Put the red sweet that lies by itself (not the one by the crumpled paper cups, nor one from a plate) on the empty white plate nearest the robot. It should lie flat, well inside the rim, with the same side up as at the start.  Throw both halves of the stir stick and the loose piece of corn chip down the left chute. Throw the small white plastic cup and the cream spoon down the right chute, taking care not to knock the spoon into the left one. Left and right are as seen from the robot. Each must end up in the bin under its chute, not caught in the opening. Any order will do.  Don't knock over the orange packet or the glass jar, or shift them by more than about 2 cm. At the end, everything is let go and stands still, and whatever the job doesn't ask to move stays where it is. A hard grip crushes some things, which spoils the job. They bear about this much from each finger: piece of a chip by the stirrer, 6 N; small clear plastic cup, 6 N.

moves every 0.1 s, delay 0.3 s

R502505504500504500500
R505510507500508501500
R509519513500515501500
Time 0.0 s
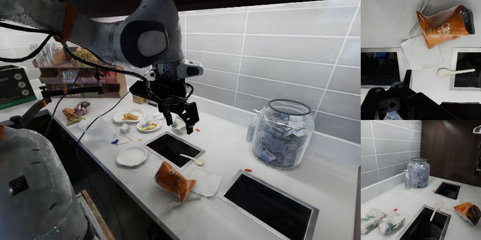C529 R502576372513599503430507571087e409482290

R513525519500521502500
R517531524500526503493
R520534527500529503493
R523536529500530504491
R524536530500531504500
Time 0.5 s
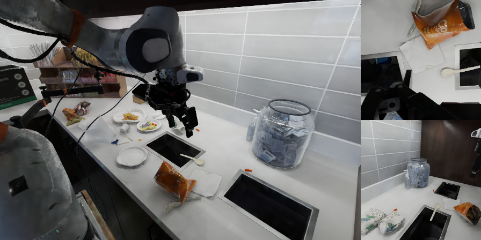C529 R503582375512599501443506582085e414480296

R524537531501532504494
R524537531501532504500
R523537531501532504495
R523536531502532504500
R523536532502532503494
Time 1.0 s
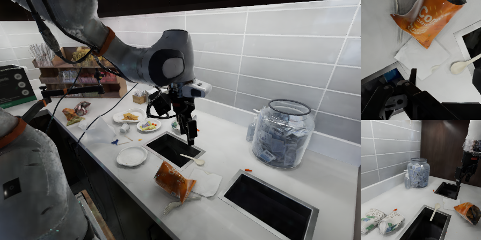C529 R509595384508600497477505597073e428477311

R523537532502531503500
R523539531502531503495
R523541530502531502500
R523545529502531502500
R522547527502530502500
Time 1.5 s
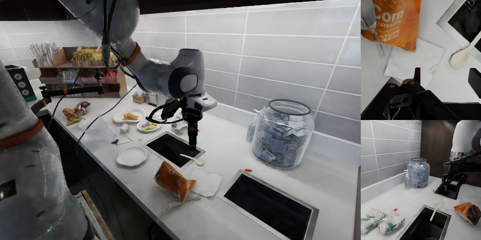C529 R515609394503600497515502599066e444478324

R521547524502526501500
R519546521501523501500
R517539516501518500500
R515533513500514500500
R511520509500509499500
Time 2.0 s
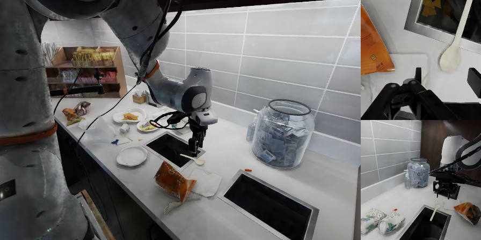C529 R520623402500600499546501589064e458484334

R508510507500505499500
R507502505500502498500
R506499503
R505498502
R504498501
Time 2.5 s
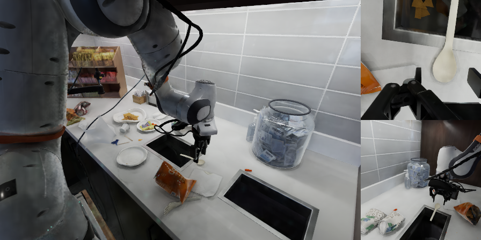C529 R522634405498600500558501581064e466489340

R503499501
R502499501
hold
hold
hold
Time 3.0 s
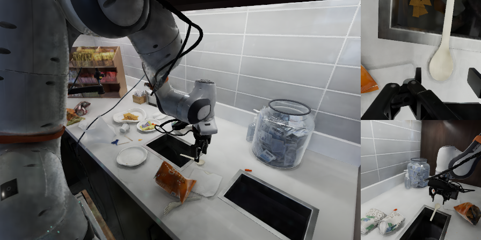C529 R523633406500600500559500581064e466490340

hold
R500506499500504500500
R500511499500508500500
R500516499500507500500
R499518499500505500500
R499517500
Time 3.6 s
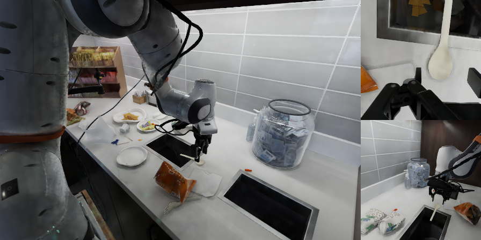C529 R524634406500600500560500580064e466490341

R499514500
R499509500
R500506500
R500503501
R500502501
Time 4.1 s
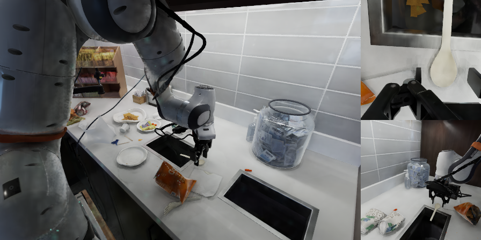C529 R524639406500600500565500576064e468492343

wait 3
R501501500
hold
hold
R500500500500500501463
R500500500500500501463
R500500500500500501467
R499500499500500501476
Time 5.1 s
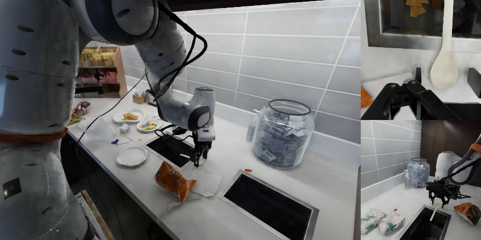C529 R524640406500600500565500576063e469493344

R499500499500500501486
R499500499500500501491
R499500499500500501492
R499500499500500501492
hold
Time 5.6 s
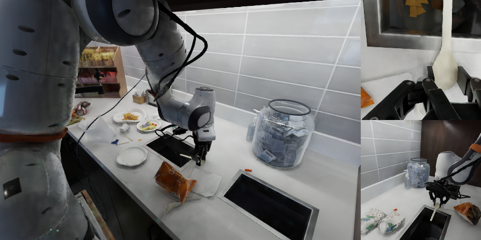C529 R524640406500600500565500576036e469493344

hold
hold
hold
hold
hold
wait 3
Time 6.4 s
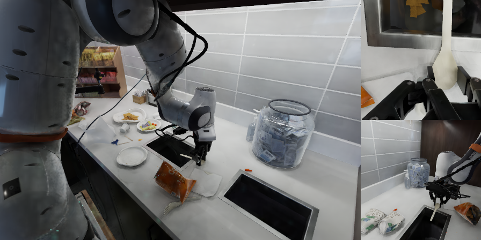C529 R524640406500600500565500576036e469493344

hold
R500494500
R500488499
R503477497
R505467495
R514460486
R521458477
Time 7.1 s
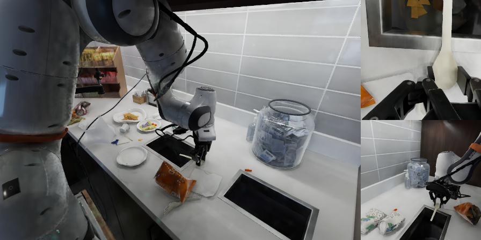C529 R524640406499600500565501576036e469492343

R533467465500501498490
R541477455
R549487446500502499490
R554493441500503499490
R559496439
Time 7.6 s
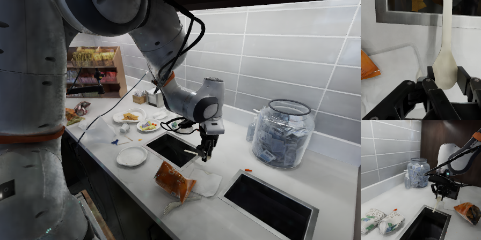C529 R531630400499600500565501576036e467489338

R562498440500502499490
R563503442
R565507443500502500490
R564510445
R564512447
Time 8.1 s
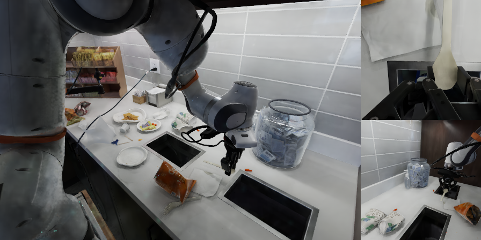C529 R554628374500600500567500574036e472490331

R558512453
R552511459
R542509470
R534506478
R523503488499500499520
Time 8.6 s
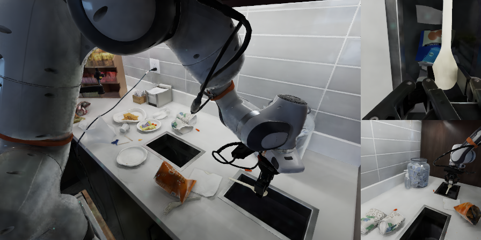C529 R574631353499600501569500573036e482495327

R514501495499500499520
R508499499499500499520
R505498500499500499510
R505498500
R504498499
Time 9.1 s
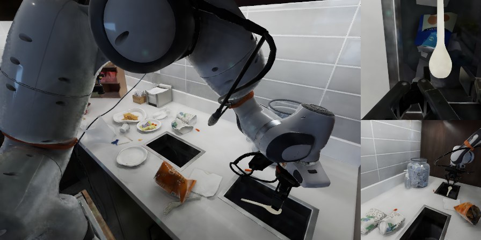C529 R581633347499600501568500573049e488499325

R503499499
R502499499
hold
hold
hold
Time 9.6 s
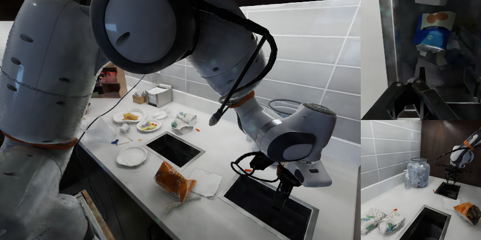C529 R583633347500600501568500573055e488500325

hold
hold
hold
R498499510500497500500
R496498521500493500500
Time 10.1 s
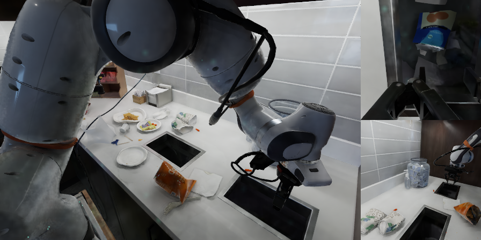C529 R583633347500600500568500573055e487500326

R492496538500487500489
R489495551500482500489
R487494563500477500483
R486493569499474500492
R487497568499474499488
R488502565499474499495
R491509554499477499493
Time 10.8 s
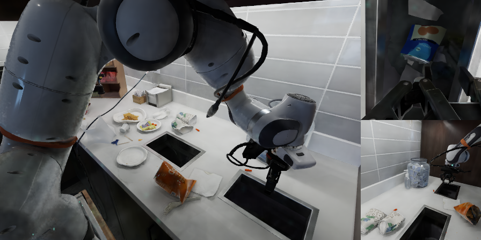C529 R579631364499600501554500584038e486500330

R494513545499480500500
R498515533499485500500
R500515524500488500500
R502510514500492499500
R503505506500495499500
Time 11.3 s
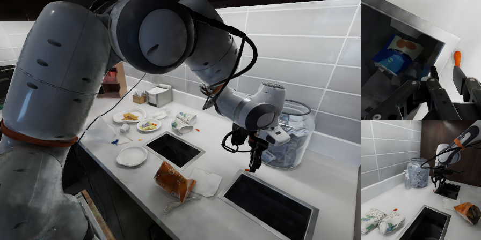C529 R573633389499600500527500596027e486503338

R504501502500497499500
R504499501
R503499501
R502499501
hold
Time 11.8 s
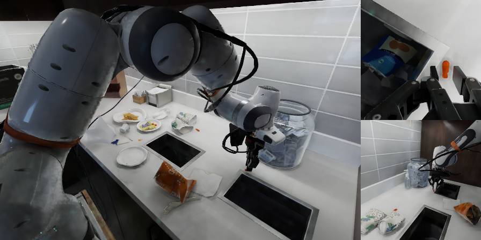C529 R573636392499600500522500598027e488506340

hold
hold
hold
hold
hold
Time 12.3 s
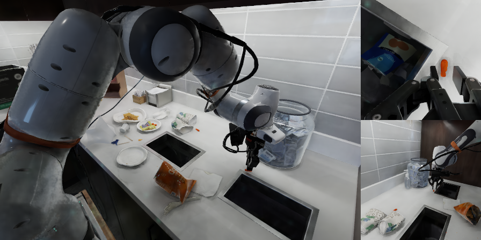C529 R573635392500600500520500598027e488506340

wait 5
R501503501
R501506501
R501509502500501500500
R501510503
R501510503500502499500
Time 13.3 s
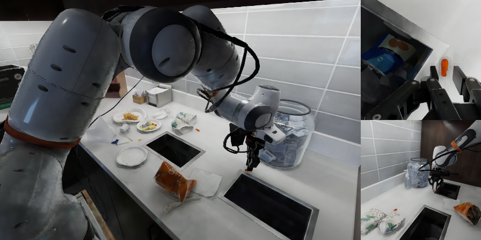C529 R574636392499600500520500598027e489506339

R501509503
R501508503
R500506502
R500505502
R500504502
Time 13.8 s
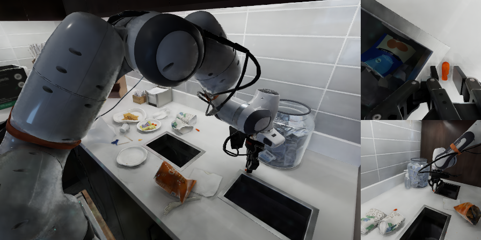C529 R574639392499600500520500598027e490508340

R501504502
R501503502
R501503502
R500504502
R500505501
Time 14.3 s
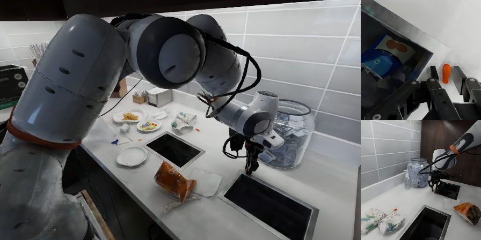C529 R574641393499600501520500598027e491509340

R500506501
R500508501
R500508501
R500508501
R500500500500500500500
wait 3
R500500501500501500472
R499500501499502500472
R499500501499502500476
R498501501499502500485
R498501501499502500490
R499501501499501500490
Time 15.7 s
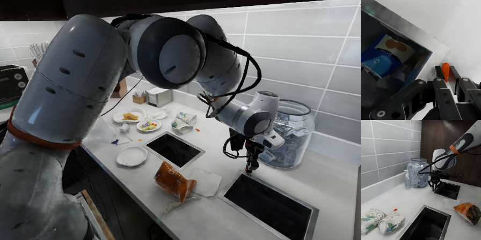C529 R574641393499600501521499598009e491509340

R499501500499501500490
R499501500
hold
hold
hold
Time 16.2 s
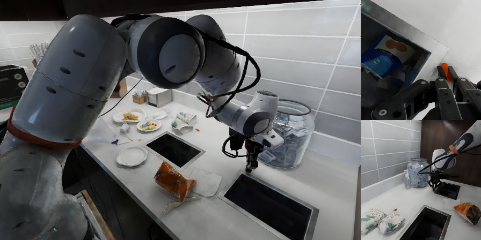C529 R574641393500600500522500598009e490509341

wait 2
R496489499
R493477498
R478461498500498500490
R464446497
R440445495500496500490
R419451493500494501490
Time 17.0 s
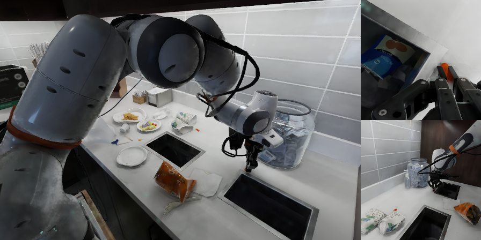C529 R574639394500600500522500598009e488506341

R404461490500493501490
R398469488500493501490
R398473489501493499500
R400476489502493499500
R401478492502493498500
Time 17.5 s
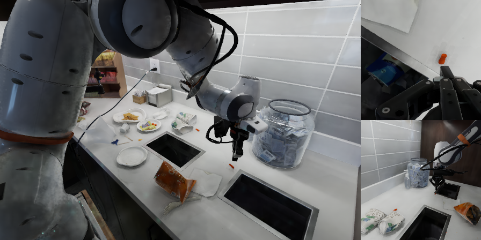C529 R555628396499600499515502599000e477495338

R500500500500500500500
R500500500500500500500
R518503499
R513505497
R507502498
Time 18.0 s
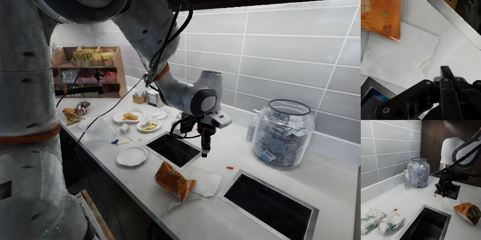C529 R527623397498600498508502600000e461485334

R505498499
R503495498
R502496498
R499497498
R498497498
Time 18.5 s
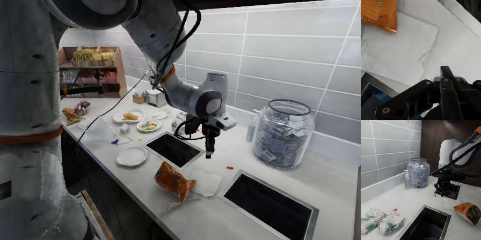C529 R531625397498600498510502600000e464487335

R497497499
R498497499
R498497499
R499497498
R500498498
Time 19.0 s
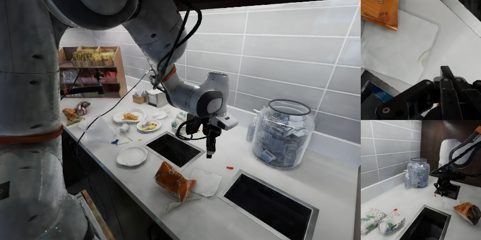C529 R531625397497600498508502600000e464487335

R499499498
hold
hold
R499501499
R511504499500502500514
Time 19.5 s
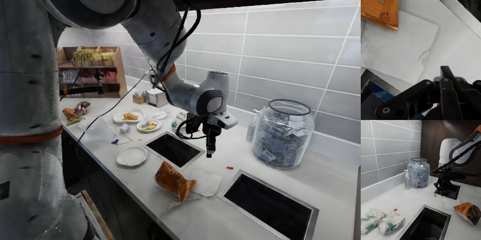C529 R531624397498600498508502600000e464486334

R523507499500504499508
R542514500501507499518
R558520502501509499509
R563529505501510499516
R563535508501509500507
R551536510501508500507
